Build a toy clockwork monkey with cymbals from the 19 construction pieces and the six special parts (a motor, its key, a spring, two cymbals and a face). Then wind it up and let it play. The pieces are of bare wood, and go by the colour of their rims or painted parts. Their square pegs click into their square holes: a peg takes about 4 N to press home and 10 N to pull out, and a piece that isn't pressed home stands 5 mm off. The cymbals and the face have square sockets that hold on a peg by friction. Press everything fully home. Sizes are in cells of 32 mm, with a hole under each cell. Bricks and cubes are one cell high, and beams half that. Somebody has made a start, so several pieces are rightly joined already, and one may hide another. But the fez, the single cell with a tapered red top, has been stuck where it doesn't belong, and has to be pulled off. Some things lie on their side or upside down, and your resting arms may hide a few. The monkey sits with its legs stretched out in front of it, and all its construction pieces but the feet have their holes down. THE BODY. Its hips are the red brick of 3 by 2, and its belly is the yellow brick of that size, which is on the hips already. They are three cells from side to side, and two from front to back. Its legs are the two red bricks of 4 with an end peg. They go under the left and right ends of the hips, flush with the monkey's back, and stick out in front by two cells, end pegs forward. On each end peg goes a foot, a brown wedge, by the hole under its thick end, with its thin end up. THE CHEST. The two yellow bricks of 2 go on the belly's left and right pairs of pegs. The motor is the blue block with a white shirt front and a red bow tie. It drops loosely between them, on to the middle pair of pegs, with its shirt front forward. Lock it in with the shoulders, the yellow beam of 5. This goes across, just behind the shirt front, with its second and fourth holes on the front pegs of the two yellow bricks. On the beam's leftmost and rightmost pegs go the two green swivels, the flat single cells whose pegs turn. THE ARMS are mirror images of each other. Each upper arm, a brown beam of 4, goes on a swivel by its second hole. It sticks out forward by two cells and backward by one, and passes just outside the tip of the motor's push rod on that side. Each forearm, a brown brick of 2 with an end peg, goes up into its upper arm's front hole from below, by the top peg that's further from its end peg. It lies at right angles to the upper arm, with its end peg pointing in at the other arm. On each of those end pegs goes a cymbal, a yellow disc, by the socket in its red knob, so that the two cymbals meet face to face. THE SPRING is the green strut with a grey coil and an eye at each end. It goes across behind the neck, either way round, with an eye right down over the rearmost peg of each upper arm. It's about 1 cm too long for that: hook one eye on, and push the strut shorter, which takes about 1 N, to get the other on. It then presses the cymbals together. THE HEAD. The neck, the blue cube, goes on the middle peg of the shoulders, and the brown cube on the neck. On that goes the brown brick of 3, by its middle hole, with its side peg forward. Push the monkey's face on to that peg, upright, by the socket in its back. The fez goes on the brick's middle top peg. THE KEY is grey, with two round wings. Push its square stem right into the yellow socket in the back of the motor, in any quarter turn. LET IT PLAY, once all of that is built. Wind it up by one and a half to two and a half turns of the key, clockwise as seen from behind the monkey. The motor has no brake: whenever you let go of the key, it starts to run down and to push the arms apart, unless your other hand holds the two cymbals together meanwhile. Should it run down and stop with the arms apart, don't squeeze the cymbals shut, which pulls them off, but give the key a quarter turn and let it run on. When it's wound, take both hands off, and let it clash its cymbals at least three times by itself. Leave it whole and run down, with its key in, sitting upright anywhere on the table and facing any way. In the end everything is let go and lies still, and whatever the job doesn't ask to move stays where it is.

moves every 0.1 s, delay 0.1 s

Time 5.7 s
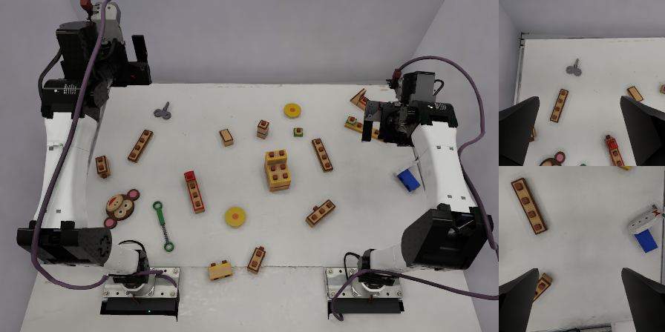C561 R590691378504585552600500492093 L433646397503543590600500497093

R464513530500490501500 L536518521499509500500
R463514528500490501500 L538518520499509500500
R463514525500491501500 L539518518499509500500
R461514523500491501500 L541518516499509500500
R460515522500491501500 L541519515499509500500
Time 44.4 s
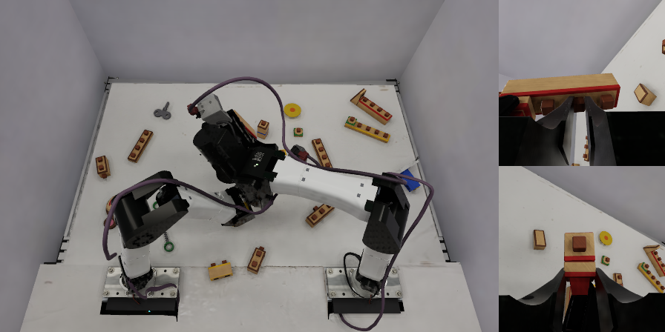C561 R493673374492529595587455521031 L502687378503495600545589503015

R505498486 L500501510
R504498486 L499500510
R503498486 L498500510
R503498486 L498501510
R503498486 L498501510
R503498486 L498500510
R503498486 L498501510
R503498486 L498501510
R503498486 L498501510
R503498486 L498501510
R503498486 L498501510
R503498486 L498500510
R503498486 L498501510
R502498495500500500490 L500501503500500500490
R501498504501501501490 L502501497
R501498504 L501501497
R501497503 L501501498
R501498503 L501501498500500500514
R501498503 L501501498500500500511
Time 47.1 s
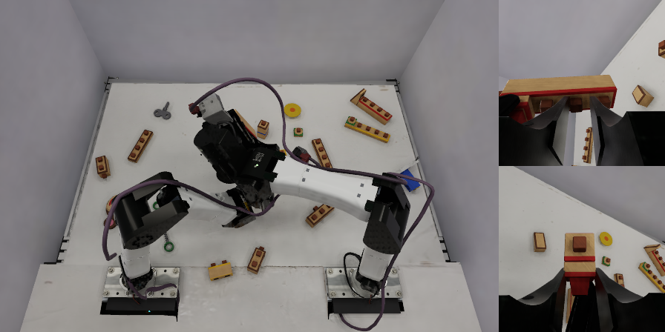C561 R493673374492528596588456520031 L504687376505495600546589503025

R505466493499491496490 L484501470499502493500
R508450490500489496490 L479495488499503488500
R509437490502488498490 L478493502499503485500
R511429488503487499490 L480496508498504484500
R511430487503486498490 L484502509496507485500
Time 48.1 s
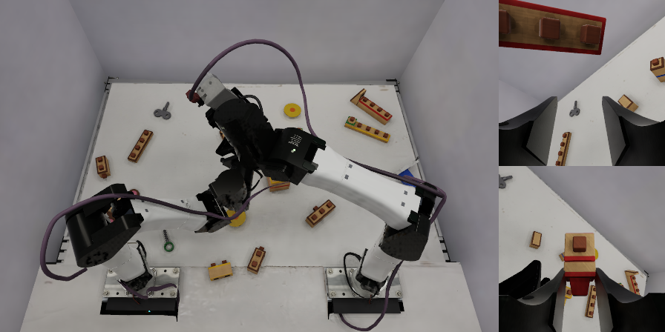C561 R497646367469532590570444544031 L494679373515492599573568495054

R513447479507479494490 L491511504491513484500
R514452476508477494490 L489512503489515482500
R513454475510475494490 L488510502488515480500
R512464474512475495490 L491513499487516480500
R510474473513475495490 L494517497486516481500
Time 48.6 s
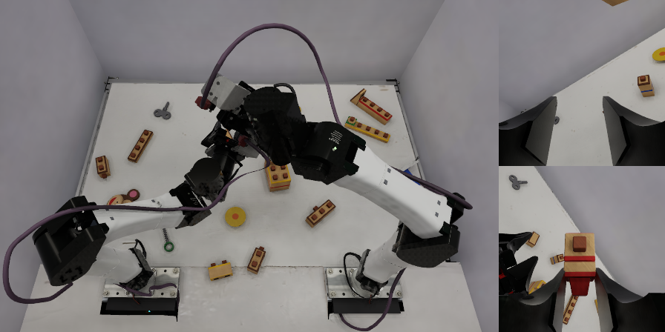C561 R502633360450530581552435556031 L487674376525491596587546482054

R507490473514475495490 L496521495484516482500
R502496475515475496490 L497521494483516482500
R499503476517476498490 L498521492482516482500
R498504476519476500490 L498521490481516481500
R497507476520476503490 L500522488480516482500
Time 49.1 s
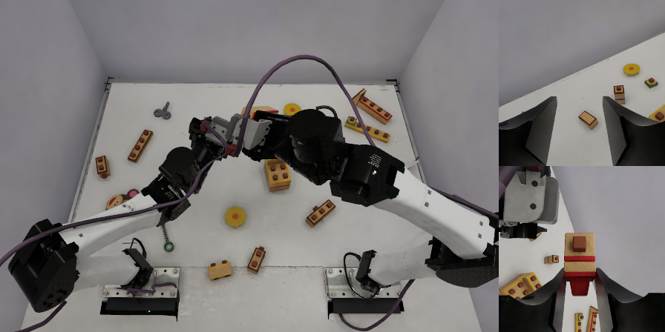C561 R508640351436531570529425559031 L483671376536493593591523467054

R496507475521477504490 L501523486479515483500
R493495481518482507490 L503525487482512488500
R492496482518483508490 L504524487482511488500
R491498482518483508490 L503522487482510488500
R493503482516484508490 L501520489483509489500
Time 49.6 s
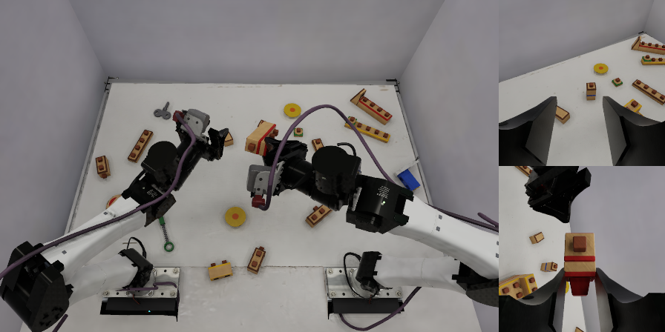C561 R510655344422524558512415551031 L482671373548498588588496452054

R495506480517484507490 L501516487483509488500
R494504480518484508490 L502513486482510486500
R494498483516486509490 L502512487484508488500
R493496484515488509490 L502509486482508487500
R492491485514489509490 L503506484481509485500
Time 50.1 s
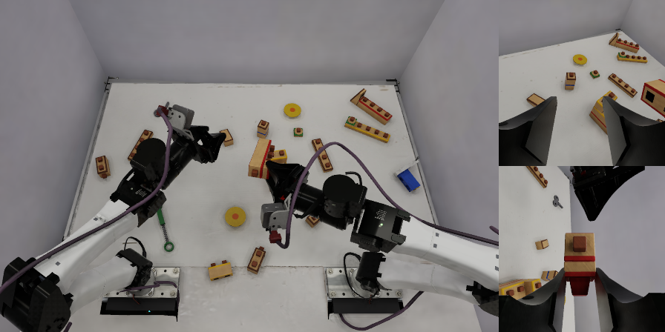C561 R512668338415520548502409541031 L481672369555503584582476447054

R493486489512491509490 L503503482479510483500
R494481492509493508490 L503501480478510481500
R493475495507495509490 L505500477477510481500
R494475497506497509490 L506501476476510482500
R495477497505497508490 L507501476475510482500
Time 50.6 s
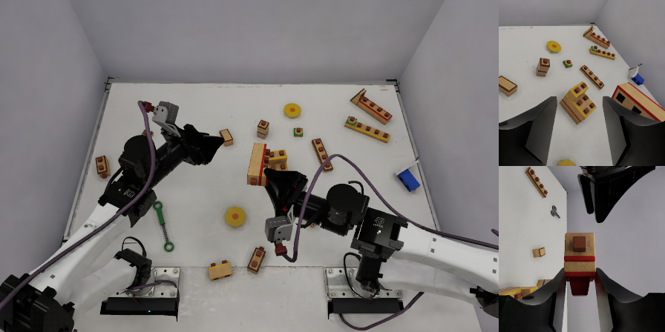C561 R511670336411515544502407535031 L481670363563508577569449448054

R496480498504498507490 L507500476475509482500
R497483498503498506490 L507501475474509483500
R498486498502499505490 L507501474474508483500
R498490498502499503490 L507499474474508483500
R499494499 L508499474473507484500
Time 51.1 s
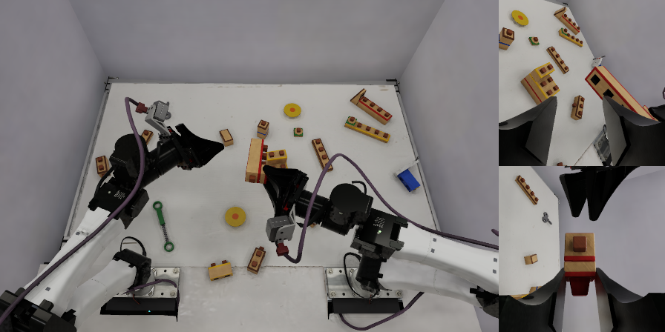C561 R510666335410509543506406533031 L482668356571512569553427457054

R500497500 L508498474473507484500
L508498474472507485500
L509498474472507485500
L509498474472507485500
L509498474471507486500
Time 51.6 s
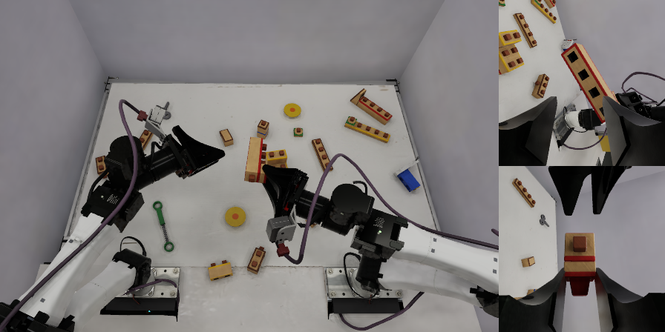C561 R510665335410508542507405532031 L484664347579515560535409476054

L509498473471506486500
L510497473471506487500
L511497472471506487500
L510497473470506487500
L510497475470506488500
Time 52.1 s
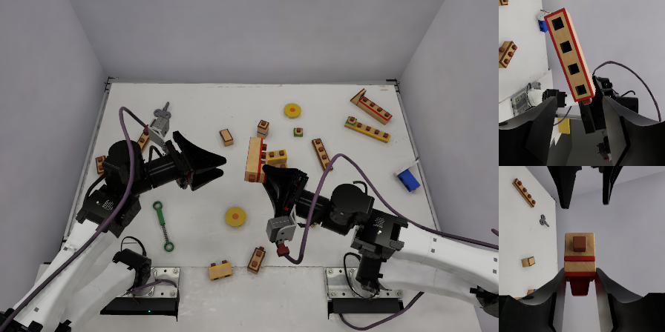C561 R510665335410508542507405532031 L487661338585517550518402502054

L507499482477504492500
L510501487480504493500
L512502490481503494500
L510503493485502496500
L510504498490501498500
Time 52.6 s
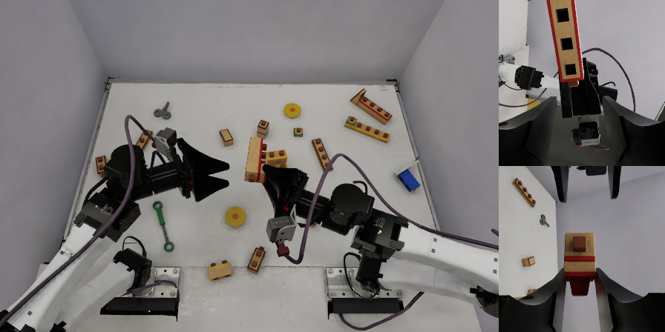C561 R510665335410508542507405532031 L491659331590517541507403525054

L509506504494499499500
L510506507496499500500
L511506509497498500500
L511507510497498500500
L511505510
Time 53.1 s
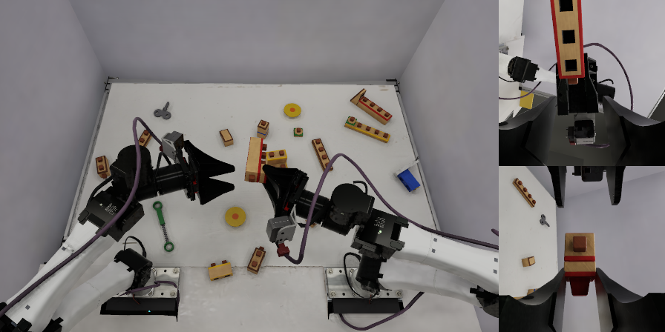C561 R510665335410508542506405532031 L493659331590518539507405529054

L508504508
L506503507
L504503506
L503504505
L503504505
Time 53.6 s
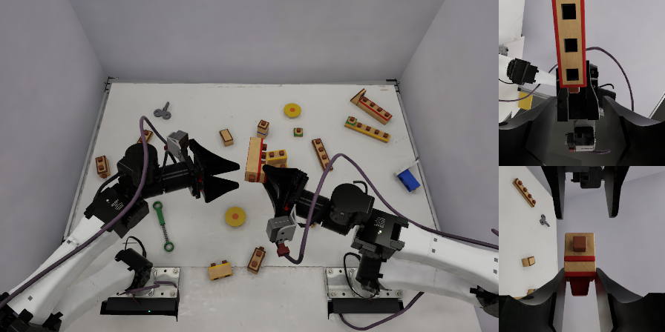C561 R510665335410508542506405532031 L495660333590519539507405530054

L503504504
L502504504
L501504503
L501504502
L500505501
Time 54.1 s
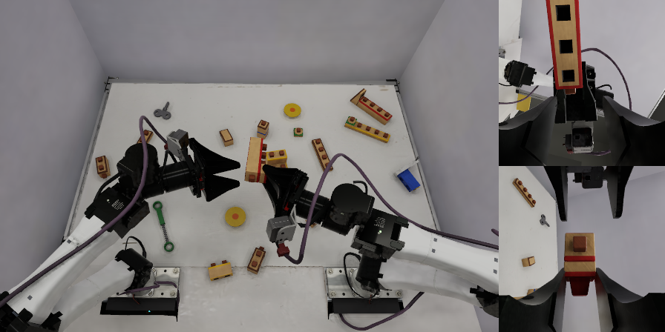C561 R510665335410508542506405532031 L495659333590518540506405529054

L500504500
L500504500
L500505500
L500504499
L500502499
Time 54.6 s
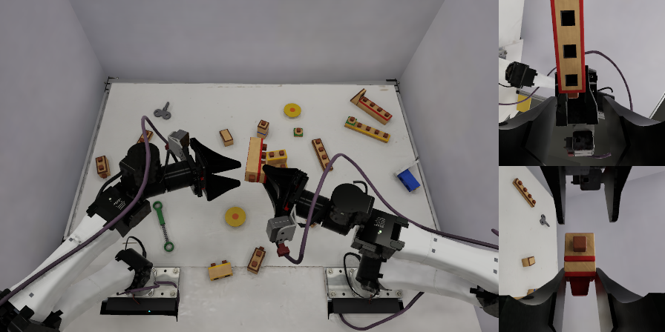C561 R510665335410508542506405532031 L496661334590519540506405531054

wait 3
L502501504501502499500
L505503510501503498500
L510505514501502499500
L513506513500501499500
L511504509
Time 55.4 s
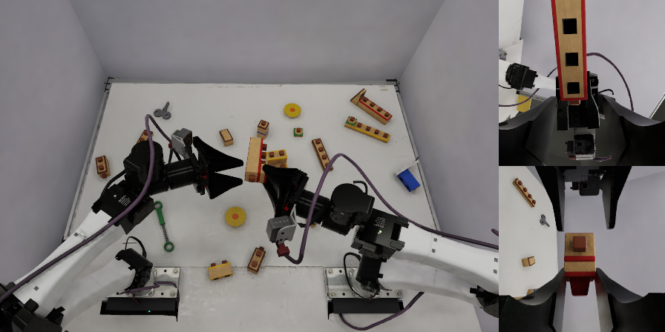C561 R510665335410508542506405532031 L498663337590520539507406532054

L509500505
L509496503502500498500
L507497504
L508500505
L507499505
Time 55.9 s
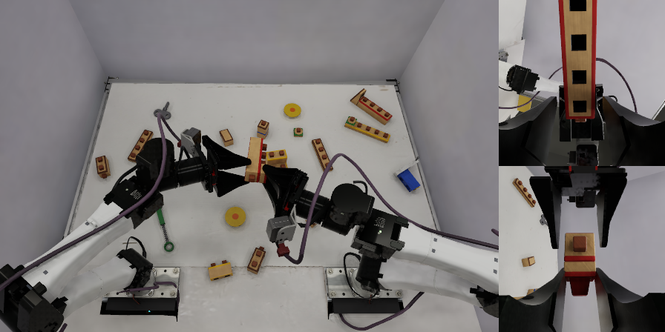C561 R510665335410508542506405532031 L501665338590520538507406533054

L508498505
L508499504501500500500
L507500504
L505498503500500500488
L503495502501500499488
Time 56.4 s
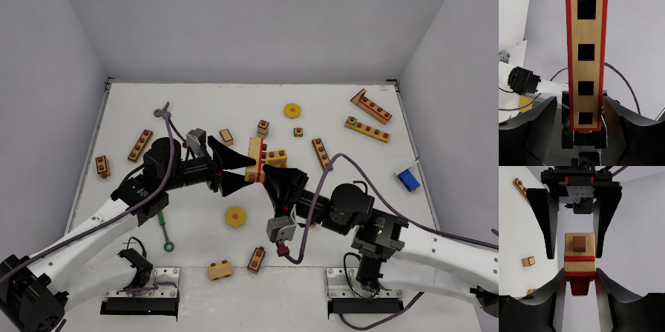C561 R510665335410508542506405532031 L504667339590522537509406534051

L501493502501500499491
L501494501
L501495501
L501495501
L501495501
L501495501
L501495501501500499460
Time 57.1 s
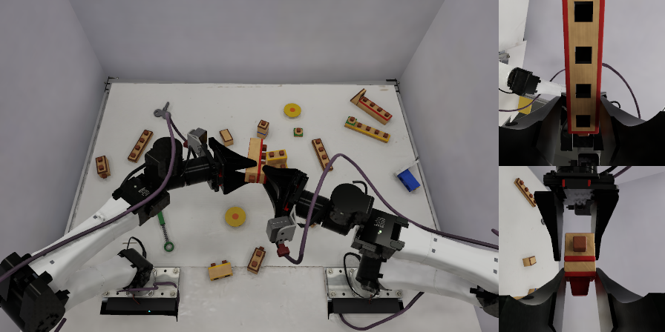C561 R510665335410509542506406532031 L504667339590521537508406534043

L500495500501500499460
R499497500 L500499499501500500470
L500499499501500500470
L500499499501500500470
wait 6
R504501504500503500490 L498500502501498500490
R508503507500505499490 L495500506501497500490
R511504510499508498490 L494501508501496501490
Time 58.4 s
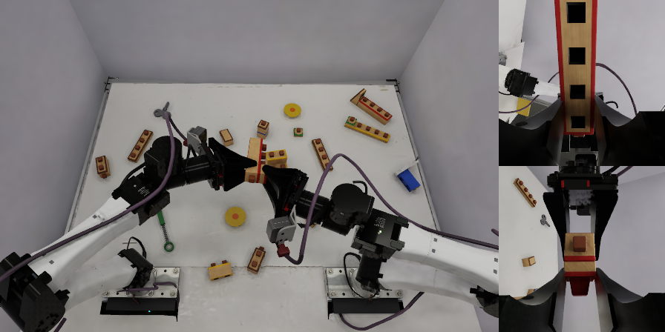C561 R510665335410508542506405532031 L505665340590520538507406533032

R514506513499510497490 L493501510501495501490
R517508514499512496490 L492501511501493501490
R521509517499514495490 L490502513501492501490
R520509517499514495490 L491502513501492502490
R520509517499514496490 L491502512501493501490
R520509517499514496490 L491502512501493501490
R520509517499513495490 L491502512501493501490
R519508514499511496490 L490502510501495501490
R518507511499509497490 L489501507500497501490
R517506508499507498490 L488501505500498501490
R516505505499505498490 L487501502500500501490
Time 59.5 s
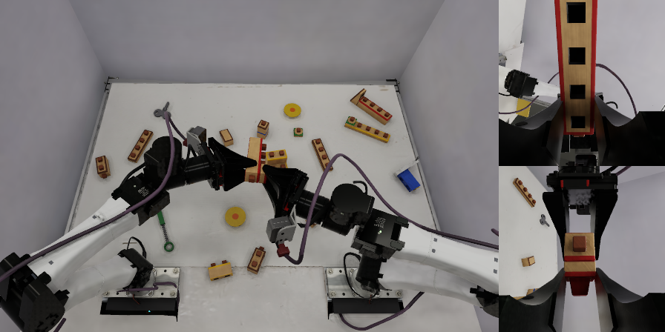C561 R510665335409508542506405532031 L504665340590520538507406532032

R516504504499504499490 L486501501500500501490
R516505503499504499490 L486502501500500501490
R516504503499503499490 L487503503
R516505503499503499490 L488504505
R517506505498505499490 L488505507500497502490
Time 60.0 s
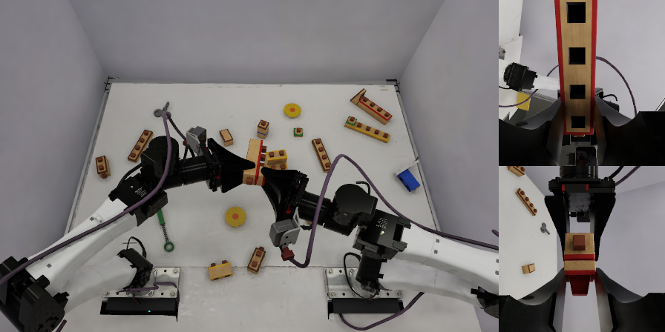C561 R509663332407506536506405532031 L504663338592518535507406532032

R517508507498506498490 L489507509500496502490
R517509509498507498490 L489508510500496502490
R517509509498507498490 L489508510500496502490
R517509509498507498490 L489508510500496502490
R517509509498507498490 L489508510500496502490
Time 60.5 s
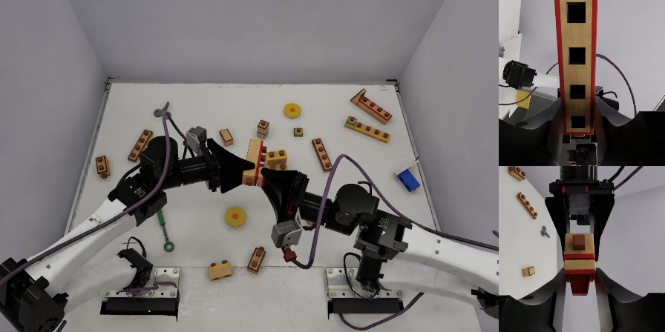C561 R509663332407506535506405532031 L503663337592518534507405532032

R517509509498508498490 L489508510500495502490
R517509509498508498490 L489508511500495503490
R517509509498508498490 L489508511500495503490
R518509509498508498490 L489508510500495502490
R518509509498508498490 L489508510500495502490
R517509509498508498490 L489508510500495502490
R517509509498508498490 L489508510500495502490
R500500500500500500490 L500500500500500500490
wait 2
L498500502
L498500502
R508500507500505500490 L495501508500496501490
R515500514500510499490 L492501514501492501490
R520501518500517497490 L490501516501491501490
R525503521500523495490 L489502517501490502490
R525502522500518498490 L488502518501489502490
R524502522500512500490 L487503520500488502490
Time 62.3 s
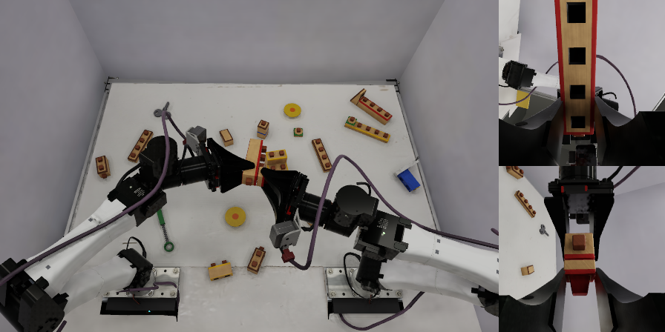C561 R509662331408506538507405531031 L503662337592517534506405531032

R526504523500517497490 L487505520500489502490
R522507516499520494490 L492506512499493502490
R507516504498507493490 L497505506499497502490
R500519501498496495490 L498504504
R500526503497498492490 L500503501500500501490
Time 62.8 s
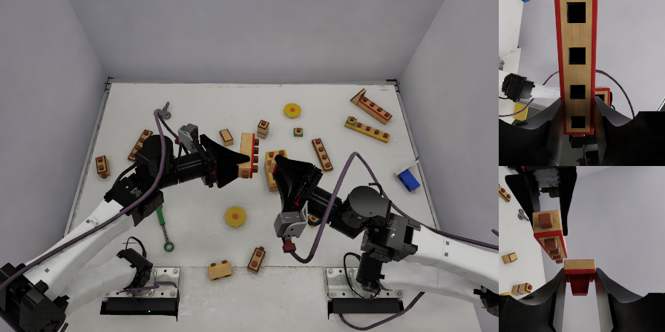C561 R516655337415498552518405526031 L501663342588519543505405532032

R496529499496501490490 L502501497500502500490
R490532490496496489490 L501500493500505499490
R492529488496492491490 L499500490500507499490
R495528492497491492490 L498499488500508499490
R495528491497489492490 L497499487500509498490
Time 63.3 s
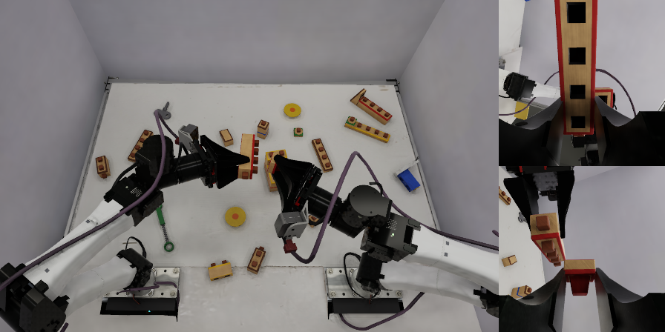C561 R515655335412497548517405527031 L500663341589519541506405532032

R494531492497490491490 L498500488499508499490
R494532490496490491490 L499500490499506499490
R494533489496490491490 L500502492499505499490
R495535489496491491490 L500502494500504499490
R496536493496494490490 L500501494500503499490
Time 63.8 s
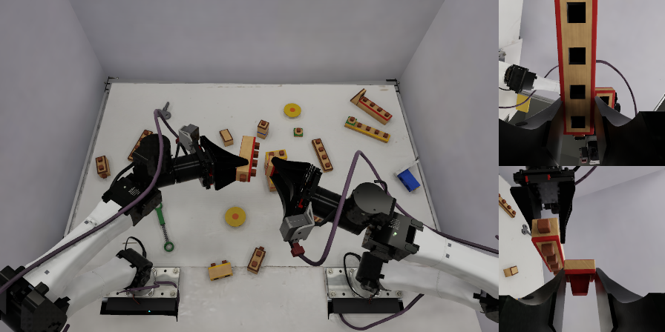C561 R514653332408495539516405527031 L500663339591518537506405532032

R497537496495496490490 L500502495
R497537498495497489490 L500502496
R498537499495498490490 L500503498
R498537500495499489490 L500503500
R498537501495499489490
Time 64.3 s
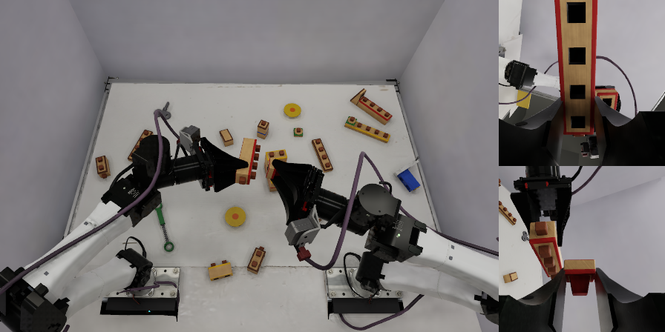C561 R514653331407494536516405527031 L500663338592518534507406532032

R498534501495499490490
R499526500496499492490
R499517500498499495490
R499508499499500497490
R500503500
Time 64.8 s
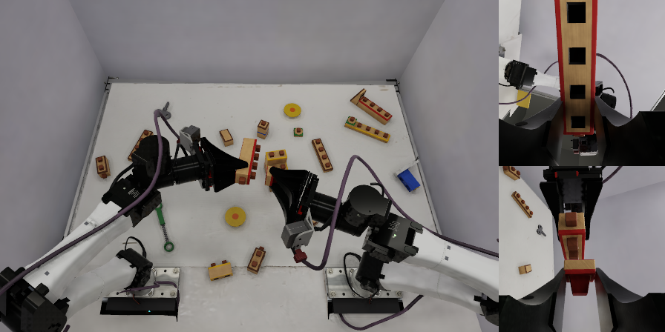C561 R514661331407503536508405531031 L500663338592517534506405531032

hold
R500497500
R500497500
R500497500
R500497500
R500497501
R500497501
R500497500
R500497500
R500497500
R499497500
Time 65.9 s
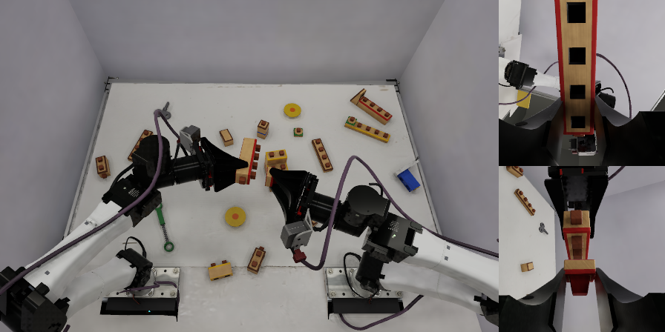C561 R514662331407505536507405531031 L500663338592517534506405531032

R499497500
R499505503499501498490 L497504506501498503490
R500511507498503494490 L494507512503495505490
R501525513496505488490 L487513521506492510490
R503536518493507483490 L481517527509489515490
R504529515494506486490 L484513522507491513490
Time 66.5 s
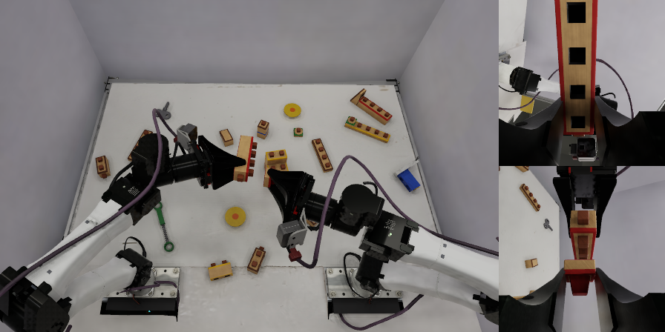C561 R513667333408511537502406533031 L498666341590520539509405530032

R508531516494507484490 L482512523509490515490
R511532516494508483490 L479510523510490517490
R510525514495507486490 L482505520510492514490
R514528515495507484490 L477508522510491517490
R516534515493508481490 L473512522509491519490
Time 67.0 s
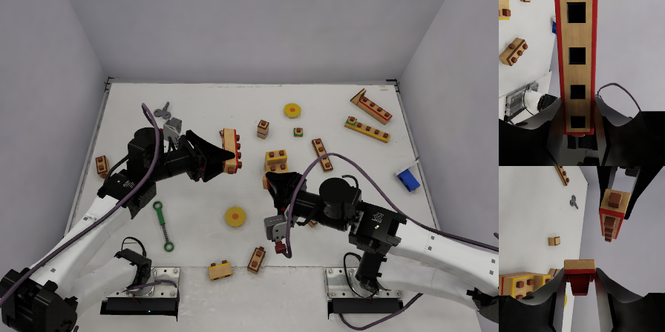C561 R514679338415532542486410541031 L491673350580531552522405524032

R514527512494506485490 L478508518508493516490
R517528511494506483490 L473510518507493518490
R520531510493507482490 L470511517507493520490
R518523508495506485490 L475507514506495517490
R521525508494506484490 L470509514506494520490
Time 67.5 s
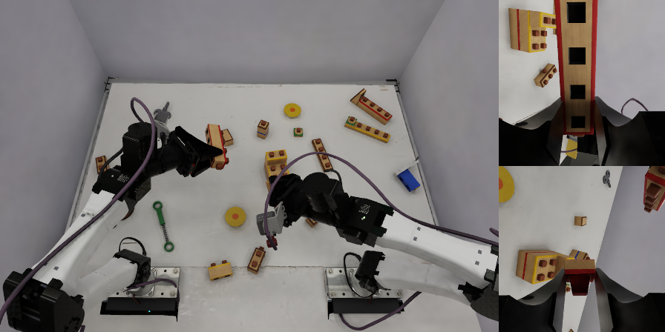C561 R518694342429555544468419550031 L480679358565543562539410521032

R524528507493506482490 L467511512505495522490
R521522507494505485490 L472508509504496518490
R524525505493506482490 L466509509504496520490
R527526504492506481490 L464511506503497522490
R524520503494505484490 L469508505502497519490
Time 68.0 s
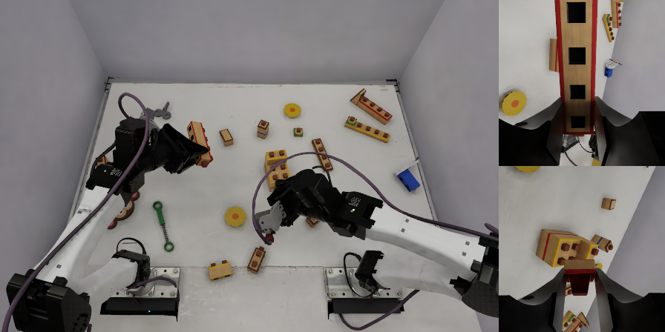C561 R524703344444571543457430558031 L469685362552553567556420521032

R528523502493505482490 L465508504501497521490
R531524500492505481490 L463510501500498523490
R527520501493504483490 L467507500500499520490
R531520500492505482490 L463508498499499522490
R533520498491504480490 L461509495497500523490
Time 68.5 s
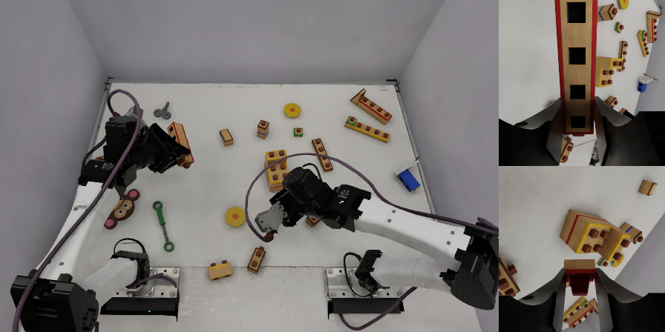C561 R531712345461583540447445565031 L457690363536563569571434523032

R529515497492504483490 L466506495497500520490
R532517495491504481490 L462506492496501521490
R536517493490504480490 L460507488494502522490
R533514494491503482490 L465504488495502519490
R536513493490503481490 L463504485493502520490
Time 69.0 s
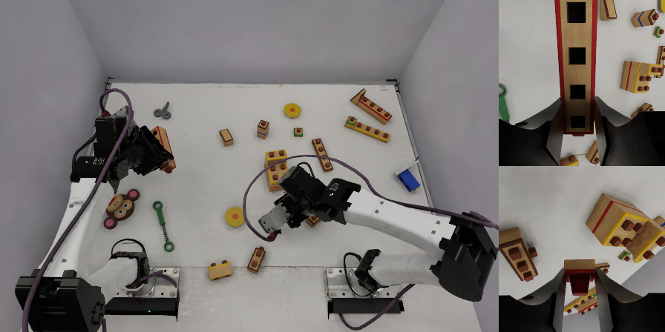C561 R540718345480592533441462571031 L443695362520573566584453527032

R538512491489503479490 L461505481491503521490
R533509491490503482490 L467503483492503519490
R536509490489503480490 L464502480490504520490
R538508488488502479490 L464502476488505520490
R535505488489502481490 L467500478489505517490
